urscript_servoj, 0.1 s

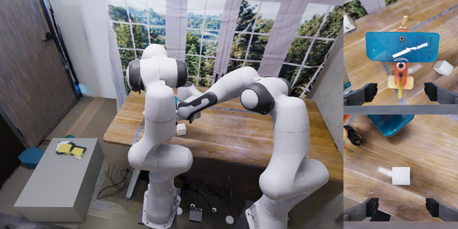R joints 28 33 20 -108 -15 139 81, 436 213 128, 0 1 -100, 35 -94 -1, 78. L joints 5 14 15 -122 -16 141 106, 560 438 220, 15 -7 -99, -49 -87 -1, 78. Camera -477 111 1025, 73 14 -67, 19 -98 0
servoj([0.4806, 0.5735, 0.3557, -1.8847, -0.2675, 2.4173, 1.4082]) # right
rq_move(0) # right
servoj([0.0822, 0.2399, 0.2621, -2.1322, -0.2833, 2.4612, 1.8436]) # left
rq_move(0) # left

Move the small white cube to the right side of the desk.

servoj([0.4955, 0.5942, 0.3462, -1.8609, -0.2888, 2.4010, 1.4282]) # right
servoj([0.0978, 0.2644, 0.2485, -2.1142, -0.3117, 2.4581, 1.8708]) # left
